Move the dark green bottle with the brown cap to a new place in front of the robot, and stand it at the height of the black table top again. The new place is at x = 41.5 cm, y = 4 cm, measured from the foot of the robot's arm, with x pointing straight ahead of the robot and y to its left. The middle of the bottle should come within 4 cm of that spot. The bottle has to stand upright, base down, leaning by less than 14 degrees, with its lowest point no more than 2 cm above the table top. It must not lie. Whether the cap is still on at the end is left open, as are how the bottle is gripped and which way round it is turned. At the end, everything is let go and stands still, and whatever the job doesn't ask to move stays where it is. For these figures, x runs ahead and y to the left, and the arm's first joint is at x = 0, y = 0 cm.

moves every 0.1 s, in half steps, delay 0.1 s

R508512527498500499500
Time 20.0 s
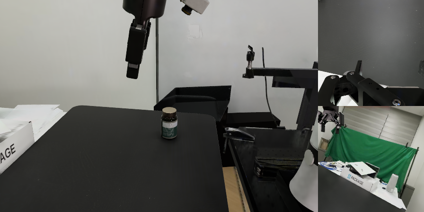C524 R487537377481596520495520402088e617448360

R515524553497500496500
R515524558
R516528572496498498500
R517530579495498497500
R521536588495496497500
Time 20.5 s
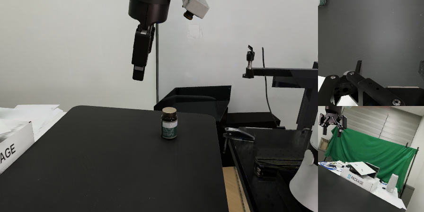C524 R490541384484597518494518402088e617448361

R514528571
R514530571496496498500
R516532572496496498500
R517536582496496495500
R513528568
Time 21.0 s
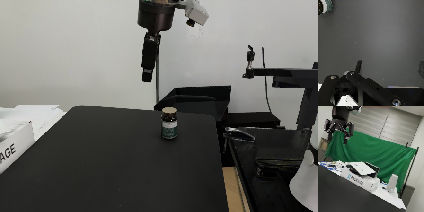C524 R494547398486598515494514401088e615448363

R514530571
R512534575496496498500
R517538586496496498500
R514530571
R514532571497498496500
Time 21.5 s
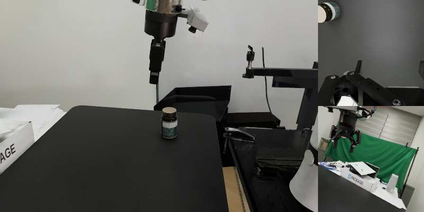C524 R498553411489599512495512401088e611447366

R513534573497498496500
R515538583496496495500
R510530571
R508532574496498498500
R506534578495498497500
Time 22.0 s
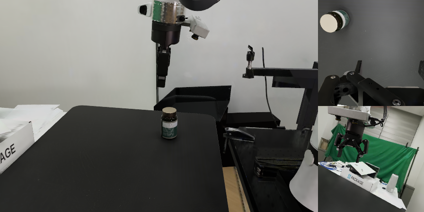C524 R502560423492599510495510401088e606447369

R508540586495498497500
R504530573
R505534575495498497500
R505538575495498497500
R508544586495498497500
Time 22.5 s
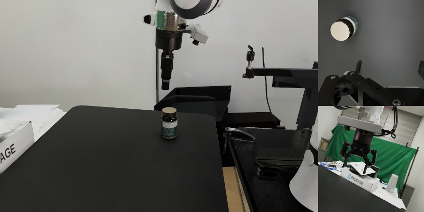C524 R506566434495600507495507400088e598447373

R506536574
R505540575496498498500
R507544576495498497500
R509550584495498497500
R504540573
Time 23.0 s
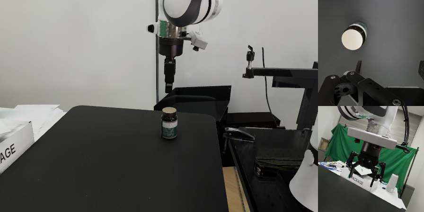C524 R509574446497600503495503400088e589448377

R505546575497498496500
R503550574
R506556578497498496500
R506548569
R503548558
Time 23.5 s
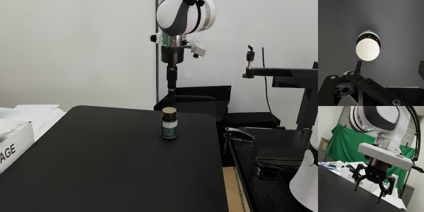C524 R512583456499600501495501400088e578451383

R498544546
R495542538
R495536534
R496530529
R493524526
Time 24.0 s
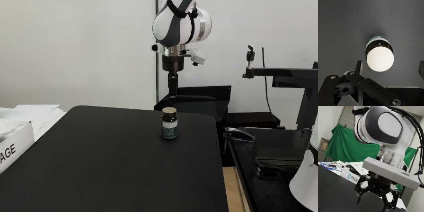C524 R514592462501600500495500400088e570455387

R492520523
R490518522498498504500
R491516520
R492516523
R492512519
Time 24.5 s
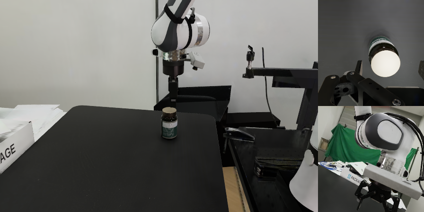C524 R514595464501600500495500400088e566457389

R492506516
R491502513
R489500512
R489498512
R489500512
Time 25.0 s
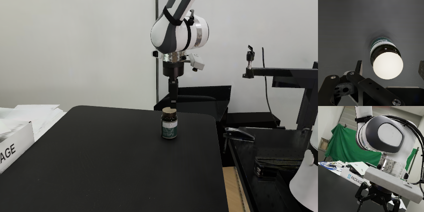C524 R514597465502600499496500400088e565458390

R493500510
R496500507
hold
hold
hold
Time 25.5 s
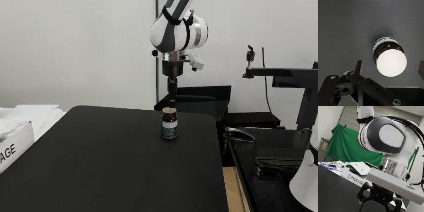C524 R513597467500600500496500400088e565458390

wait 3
R494518494
R488536489
R488558489
R493572492
R499572497
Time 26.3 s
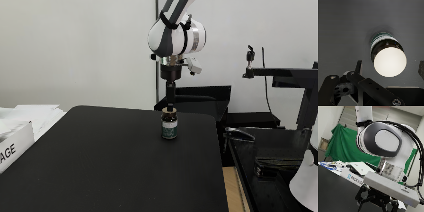C524 R511601465499600500496500400088e562460391

R502566501
R500552504
R499540506
R497526505
R497518505
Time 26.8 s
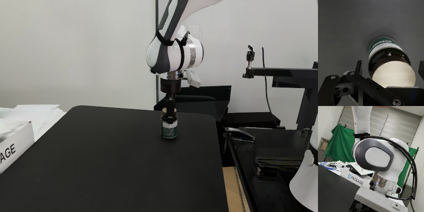C524 R512612464500600500496500400088e556465395

R496510503502498501460
R496504503502498501460
R497500501500498500460
R500498500500500500460
R500498500500500500460
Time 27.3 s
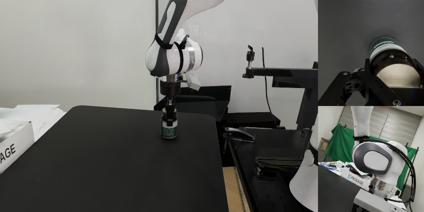C524 R511614465500600500497500400065e555466396

R503494499500500500460
R503494499500500500460
R503492499500500500460
R503494499
R503494499
R503494499
R503492499
R503472499
R503450499
R500412487
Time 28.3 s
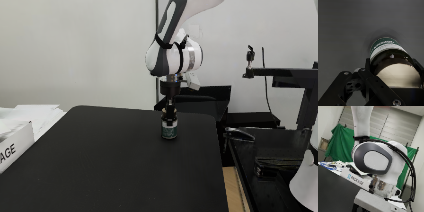C524 R511614465500600500497500400064e556466396

R499378472
R502394467
R505424464
R513460468
R518482475498504495490
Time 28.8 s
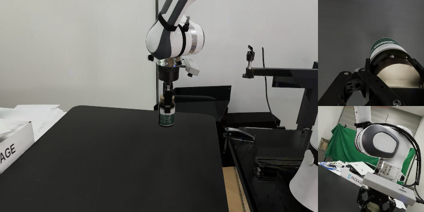C524 R509600464498600501498501400064e562459391

R514492482
R506494492
R499494497
R498494504
R497496505
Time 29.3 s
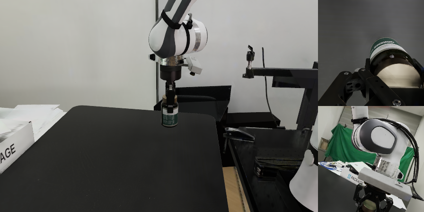C524 R511599461500600500497500400064e565458389

R498498504
R498500504
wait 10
R495500472
R490498442
R489498435
R488494416
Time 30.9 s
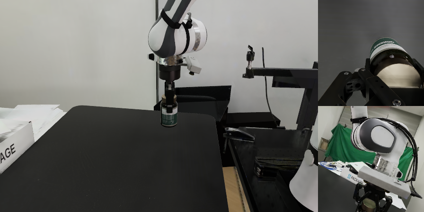C524 R510598459501600500497500400064e565457388

R489490406
R489488397
R492488417
R492490417502502505490
R492490414503502506490
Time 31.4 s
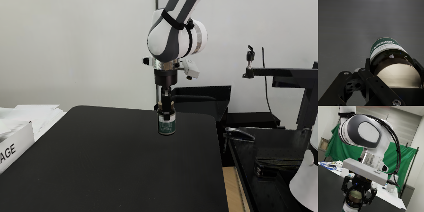C524 R508598444503600499498499400064e568454383

R490492404503502506490
R492492421503502506490
R491492416502502508490
R492492414502502508490
R490492404503502506490
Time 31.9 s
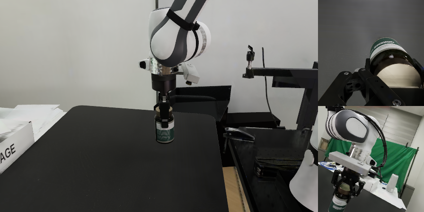C524 R505597430503600499498499400064e572452379

R491492423503502506490
R490492417503502506490
R491492416501502507490
R489494406501502507490
R491494423501502507490
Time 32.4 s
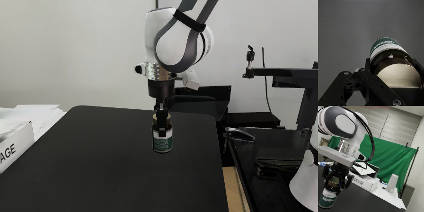C524 R503597415503600499498499400064e575450375

R491494420503502506490
R491494416503502506490
R489496406502502505490
R492496421501502507490
R491498420501502507490
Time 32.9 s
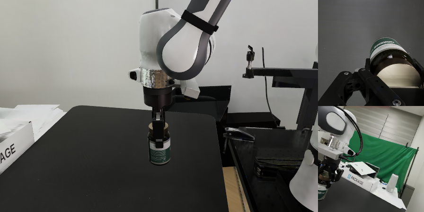C524 R501597400503600500498500400064e577449372

R492498418501502507490
R489498406501502507490
R493498424501502507490
R492502421501502507490
R492504418502502505490
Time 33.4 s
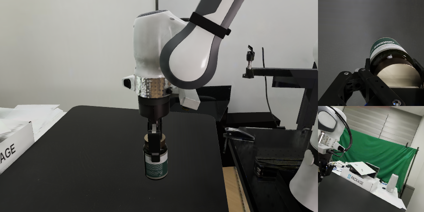C524 R498597386503600500498500400064e578449369

R490508408502502505490
R492506426502502505490
R491522427501502507490
R492536430500502504490
R490546429
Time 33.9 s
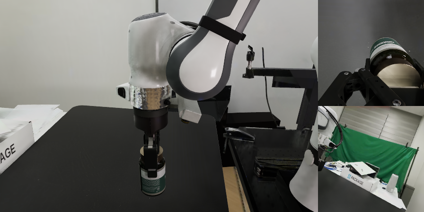C524 R497597372502600500498500400064e577449366

R492546439
R491552454
R490552472
R489550483500504504490
R490548485500504504490
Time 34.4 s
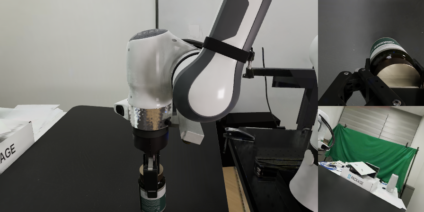C524 R497604364502600501498501400064e571451364

R490542485
R490534485
R489528487
R490528488
R490528488
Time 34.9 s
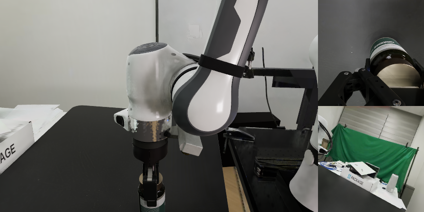C524 R496610363502600501498501400064e565454363

R493528487
R493524487
R494518490
R494512490498504504490
R494510490497504505490
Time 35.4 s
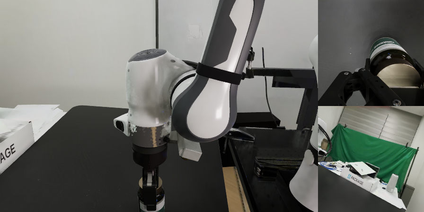C524 R496612363502600501498501400064e562455363

R494508490497504505490
R494508490497504505490
R498508492
R502506496
R503504499
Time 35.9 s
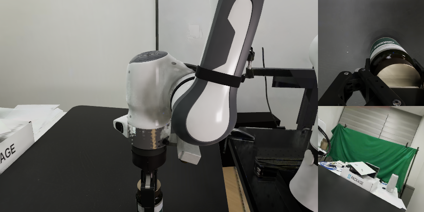C524 R495613362500600500497500400064e561456363

hold
R504498502
R504498502
R504498502
R502498501
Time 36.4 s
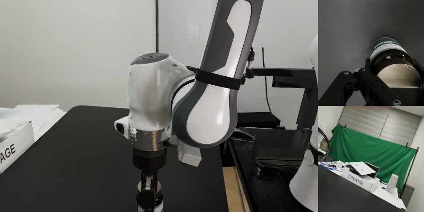C524 R495614362500600500496500400064e560456363

hold
hold
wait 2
R499496502500498500523
R499496502500498500523
R499496502500498500523
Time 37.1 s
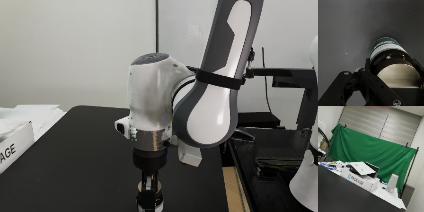C524 R495614362500600500496500400068e560456363

R502498501501498498517
R502500501501498498508
R504502500
R504502500
R504502500
R504502500
R504502500
hold
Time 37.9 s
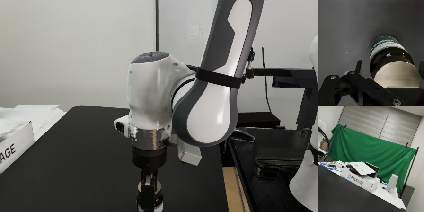C524 R495613362499600500497500400088e561456363

hold
R502460501
R499420502
R497372501
R497340501
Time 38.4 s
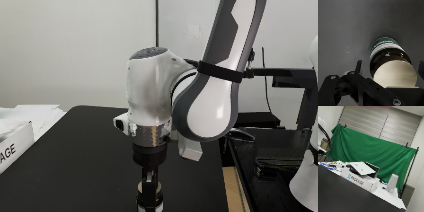C524 R496609362501600500498500400087e565454363

R498372499
R503416499500506504500
R505464498499506502500
R507494499500506500500
R504506500500506500500
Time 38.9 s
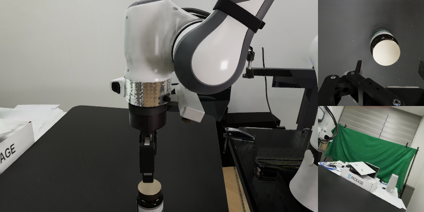C524 R495591362500600500499500400087e583448365

R501506498500506500500
R498504499
R495502497
R494502499
R494502499
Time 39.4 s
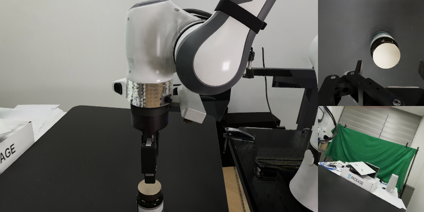C524 R496591362501600500497500400087e583448365

R496502500
R496502500
R495502502
R495502502
R496502500
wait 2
